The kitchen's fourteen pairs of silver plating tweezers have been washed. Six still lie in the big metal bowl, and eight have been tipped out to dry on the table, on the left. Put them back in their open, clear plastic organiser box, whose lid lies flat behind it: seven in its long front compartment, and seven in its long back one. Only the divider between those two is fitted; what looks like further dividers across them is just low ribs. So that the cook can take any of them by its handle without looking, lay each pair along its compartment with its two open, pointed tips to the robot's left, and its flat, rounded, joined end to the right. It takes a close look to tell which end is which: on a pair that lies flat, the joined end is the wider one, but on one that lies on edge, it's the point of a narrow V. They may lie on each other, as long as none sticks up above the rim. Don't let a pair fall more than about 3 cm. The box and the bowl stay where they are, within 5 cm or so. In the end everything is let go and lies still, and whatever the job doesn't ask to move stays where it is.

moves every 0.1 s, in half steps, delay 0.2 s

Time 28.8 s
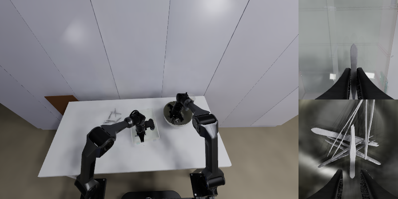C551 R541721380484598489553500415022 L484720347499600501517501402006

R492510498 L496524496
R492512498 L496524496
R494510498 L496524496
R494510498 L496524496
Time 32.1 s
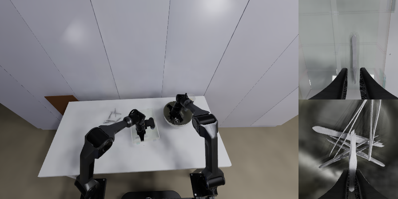C551 R540721380483598491556502417007 L484715348501600503515503401014

R500454492514452493495 L439474555510508509500
R498456492514452493495 L441478555509508511500
R496456492514452493495 L441482555509508511500
R495456490515452491495 L439486555507508510500
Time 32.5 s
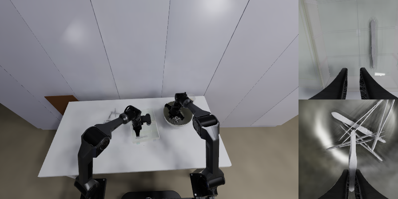C551 R538715379486599496573508432007 L477711356500600508510508401014

R493456490515450491495 L437492553505508512500
R491458489515450491495 L437496553503508512500
R489460489513450491495 L437498551503508514500
R485462489513448491495 L437500551503508514500
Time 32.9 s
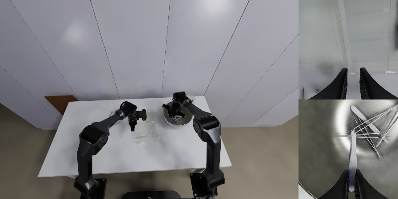C551 R536709378489599501588510454007 L469709365497599513505513401014

R483464489513448489495 L437500551503508514500
R481466487513448489495 L435502551503508514500
R479468487513448489495 L435502551503508514500
R477472487511448489495 L437504551503508514500
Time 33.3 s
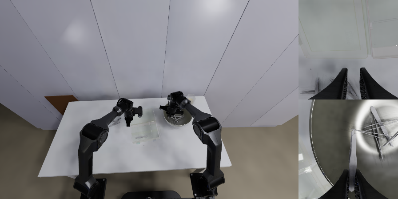C551 R532704377492600505598509480007 L461709373493599516500516401014

R475474487511448487495 L437506551501508514500
R475478487511446487495 L437508551501508514500
R473478489511446487495 L435510549501508516500
R473480489509446486495 L435512549501508516500
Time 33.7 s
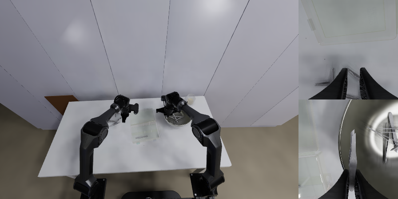C551 R527702375494599508600505508007 L453710382489598519494518402014

R471482488509448486495 L435514549499508516500
R470484492509448486495 L442518541497510516500
R470488492509448486495 L448520533497512516500
R470492492509448484495 L459520524495512516500
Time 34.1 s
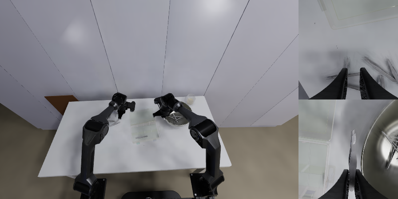C551 R521701372497599511593499536007 L445712391484596521488519403014

R470498492507448484495 L467518516495512514500
R470504492505448482495 L475512509495508512500
R470506494505448482495 L478508503495506510500
R472510495505448482495 L482504501496502508500
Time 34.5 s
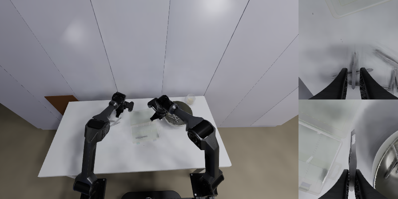C551 R515700369500599514579491561007 L441716395480596521480517404014

R472510495503448482495 L484500499498500506500
R474512495503450482495 L484498499
R474514495503450480495 L484498499
R476516497503450480495 L484498499
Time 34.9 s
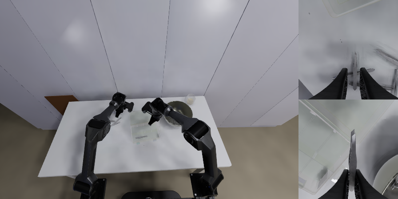C551 R509703367503599516558485580007 L441717395479596520477516404014

R478518497503452480495 L484498499
R480522497501452480495 L484498499
R482522499501452480495 L486498497
R484524501501454480495 L492498498
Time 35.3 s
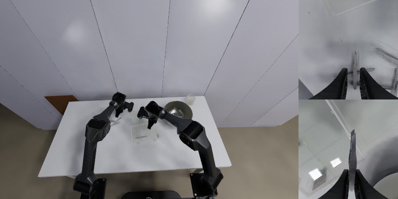C551 R504707365507598518533481592007 L440717395479596520477515404014

R488520503501460480495 L496500498
R492516506501468484495
R496512506501472486495
R500510506501472486495
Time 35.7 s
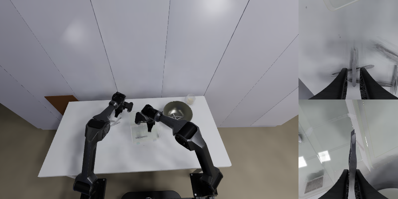C551 R502712364512597519509480598007 L439717395477595520477515404014

R500510506501472484495
R500508506501472484495
R502506506501472486495
R504502506501478488495
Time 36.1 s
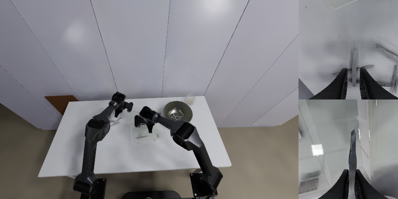C551 R501715364515597520494481598007 L439717395477595520477515404014

R504500506501484490495
R504498504502490492495
R502496504502494494495
R502494504502496496495
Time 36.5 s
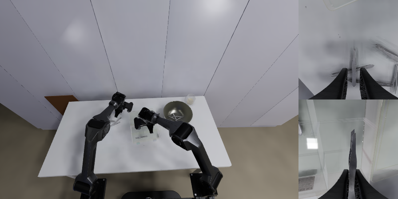C551 R501717364518596521483482597007 L439717395477595520477515404014

R502494504
R504494504
R504494504
R504494504
R504496504
R504494504
R502496504
R502496504
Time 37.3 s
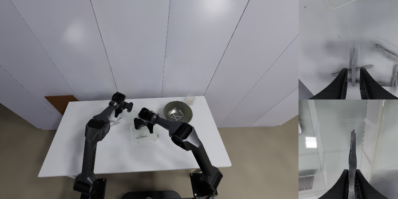C551 R501717364518596522481482597007 L439717395477595520477514404014

R502496504
R502496504
R502496504
R502496502
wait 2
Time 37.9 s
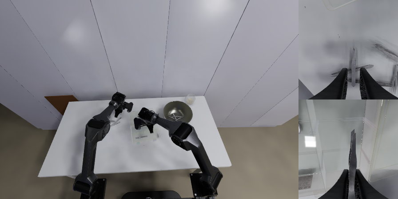C551 R501716365519596522481481596007 L439717395477595520477514404014

hold
hold
R500504500 L498504502500500500510
R498512500498500498495 L496508502500500500510
R498516500 L494514502500498500506
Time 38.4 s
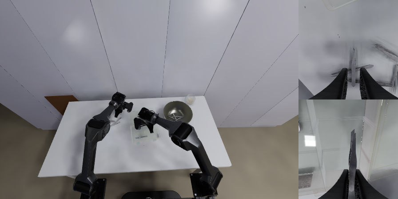C551 R501716365519596522480482596007 L439717395477595520477514404016

R498516500 L494514504
R500514500498502498495 L494516506
R500516500 L494520506
R500516500500502498495 L494524506
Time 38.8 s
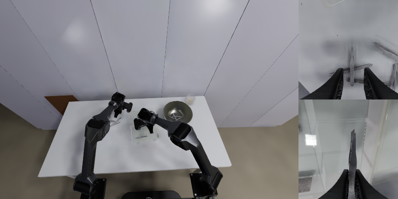C551 R501719365520596521480483596007 L437718395477595519478514403024

R500518502 L496524506
R498518502500502498495 L498524508
R498518504 L500522508
R498518504 L500520508
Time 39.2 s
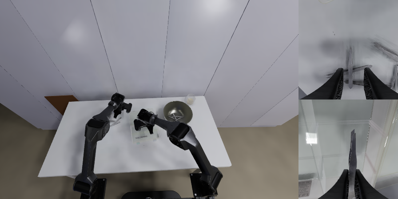C551 R501721365522595521479484596007 L436720395476595518478513403024

R498518504 L500520508
R496518506 L500520508
R496518506 L500520508
R496518508 L500520506
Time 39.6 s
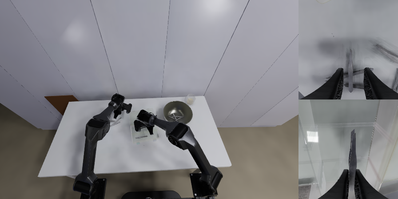C551 R502724365524595520479485597007 L436722395476595518478513403024

R496518508 L500518506
R496512508 L498520508
R498508508 L498522508
R498506508 L498522508
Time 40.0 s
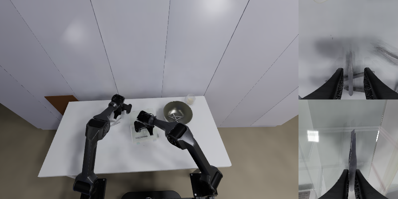C551 R502726365524595519479486597007 L435724395476595518478513403024

R498506508 L500522508
R498506506 L500520508
R498506506 L500522508
R496506506 L498520508
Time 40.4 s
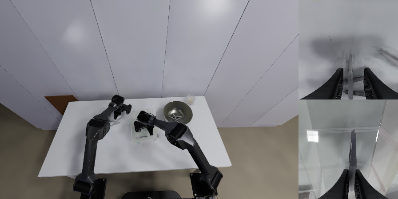C551 R502726365524595520479485597007 L435726396476595518478513403024

R498506506 L498520508
R498506506 L500516506
R498506506 L500514506
R500500500500500500495 L500500500500500500500
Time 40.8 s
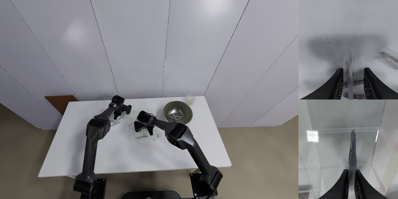C551 R502726365524595520479485597007 L434727396476595518478513403024

L500500500
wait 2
R498500502500500500514 L500502504502500500476
R500500502500500500508 L500502504502500500476
L502502502502500500490
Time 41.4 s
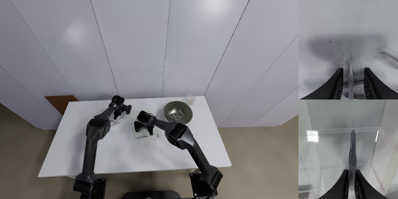C551 R502726365524595520479485597008 L434727396476595518478513403017

hold
hold
hold
hold
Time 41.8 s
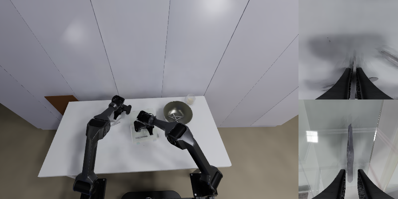C551 R501726365524595520479485597015 L434727396476595518478513403005

R500488496 L502494500
R502474494 L500488500
R503448490502498504500 L500474502
R503424486504496508500 L502460502
R507420486502490508500 L504456502504488494496
R509432486498486508500 L504458504511476491496
R523442489496484506500 L508462502515464485496
R534444494494486504500 L510464499515456483496
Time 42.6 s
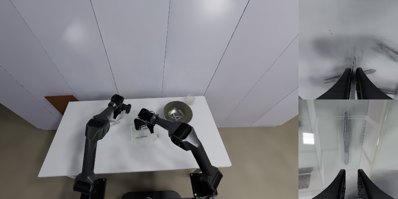C551 R502716365520595523476481595015 L434723396475595518481514403005

R548448505494490504500 L512468495513452481496
R555452513494492504500 L516472493513452481496
R563460515492492504500 L519474489513452481496
R565466516492492504500 L521476487511454481496
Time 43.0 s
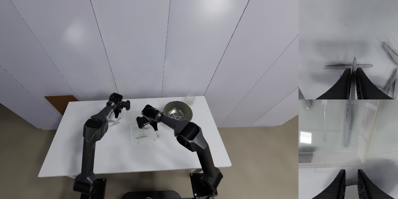C551 R507708365516596523469483593015 L434718395477595520505521402005

R565472516492492502500 L523476489511454481496
R563476515492494502500 L525478489511456481496
R563480515492494502500 L527480487511456481496
R565482516492494504500 L531480488511456479496
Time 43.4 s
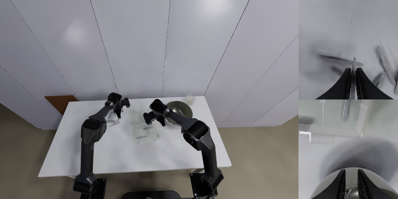C551 R518703370515597521465485593015 L435715392479596519532525408005

R567486518492496504500 L535482488511456479496
R565490518492496504500 L535482488509456478496
R563496519492496502500 L535484488509456480496
R563498519492494502500 L535484486507456480496
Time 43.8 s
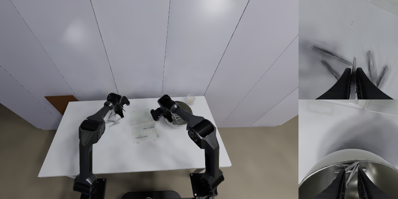C551 R529701374514597518463488592015 L438713389483597519556525421005

R561504519492494504500 L535486486507456480496
R561508521490494503500 L535486486507456480496
R557518521490494503500 L535486486507456480496
R553526521488492503500 L535486486505456480496
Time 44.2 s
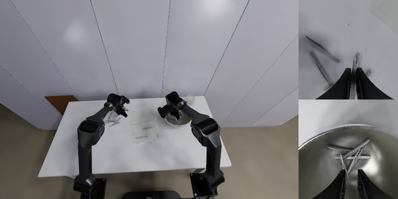C551 R540702378514598514460492591015 L441711386486597517575522438005

R547538519486490503500 L535488486505456480496
R543546516486490503500 L533488486505456480496
R529548512484486503500 L533490486505456480496
R520546507486484505500 L535488488503456480496
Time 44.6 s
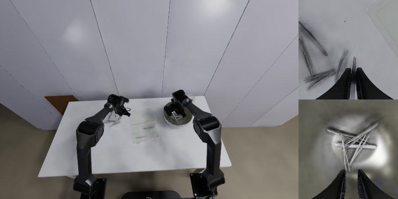C551 R550707382513599509456498590015 L445711382489598516590516459005

R508536504488482505500 L535490488503456480496
R502528500490484505500 L535490486503456480496
R498518500494488506500 L535490484501456482496
R496512500496494506500 L535490486501456482496
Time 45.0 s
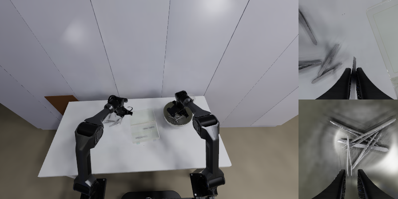C551 R554714383512599502449504586015 L448710379493599514598509483005

R496506500498498504500 L535492486501456482496
R496502502 L535492486501456482496
R496500502 L535492486499456482496
R496498500 L535492486499456482496
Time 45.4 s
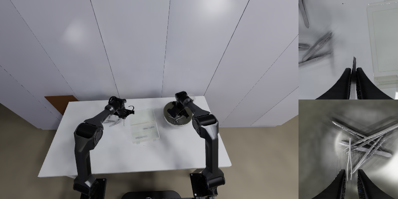C551 R554716383511599500445506584015 L452710375497599512600502508005

L535492486499456482496
L535494484499454482496
L535494486499454482496
L533494486497456482496
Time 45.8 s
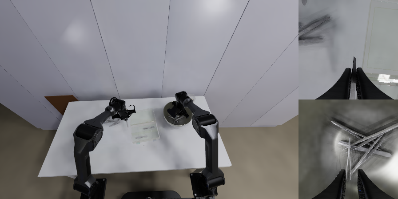C551 R554716383511599500445506584015 L456710372501600510594496533005

L533494486497456482496
L533494486497456484496
L535496486495456484496
L535496486495456484496
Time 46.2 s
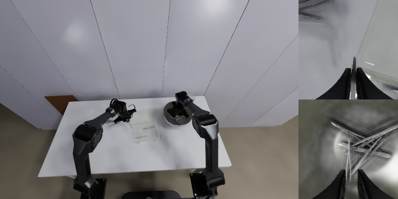C551 R554716383510599500445506584015 L459710368505600508583491556005

L533498484495456484496
L533498484495454484496
L533498486493454486496
L535498486493454486496
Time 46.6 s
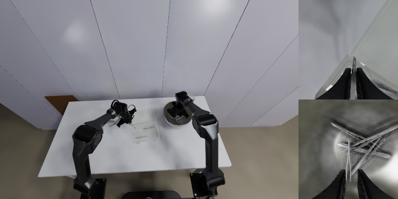C551 R554716383510600500445505584015 L463711365510599506566489575005

L533500486493456486496
L533502484491456485496
L533502486491456485496
L533504486491454487496
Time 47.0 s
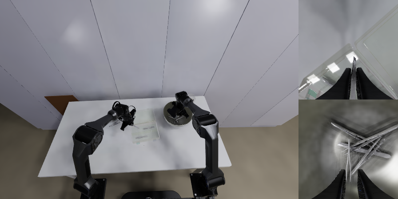C551 R554716383510600500445505584015 L467712362514599504544491589005

L531506488491456487496
L527506489491460489496
L523504491493468490496
L520508493490468491496
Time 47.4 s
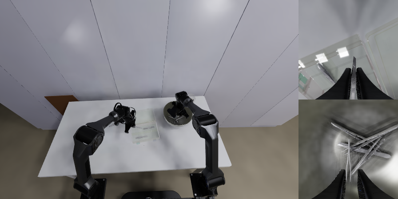C551 R554716383510600500445505584015 L470713359518598502520495598005

L520510493490464491496
L518510495492468492496
L516512497492470492496
L514512499490472493496
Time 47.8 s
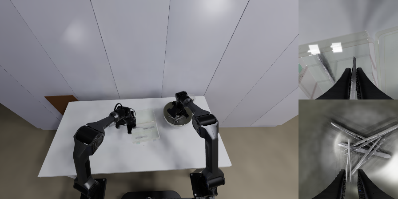C551 R554716383510600500445505584015 L472714358520598501501499600005

L512512501492478494496
L510510501494482496496
L510506503496490496496
L508504502498494498496
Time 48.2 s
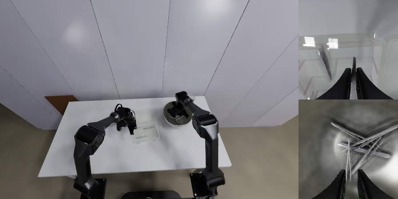C551 R554716383510600500445505584015 L473715357522597500487503599005

L508504502
L508504502
L508504502
L508504502
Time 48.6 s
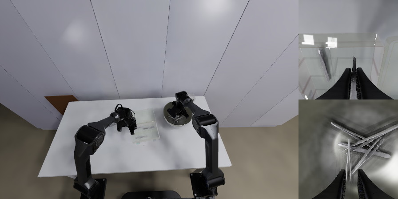C551 R554716383510600500445505584015 L473715357523597500484504599005

L508502502
L508502502
L508502502
L508502502
L508500502
L508500502
L508500502
L508500502
L508500502
L508500502
L508500502
L506500504
L504498504
